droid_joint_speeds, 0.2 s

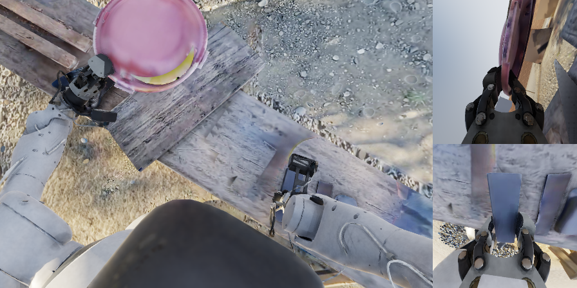R joints 27 -75 -64 -113 71 27 -6, 329 -121 48, 20 11 -97, 26 -97 -6, 48. L joints 99 -65 -110 -65 121 41 67, 361 456 182, 87 -32 37, 35 -13 -93, 8. Camera 190 25 1026, 16 10 -98, 54 -84 0

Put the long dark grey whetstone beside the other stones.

[-0.05, 0.29, -0.39, -0.03, -0.68, -0.28, 0.05, 0.97, 0.00, 0.00, 0.00, 0.00, 0.00, 0.00, 0.00, 1.00]
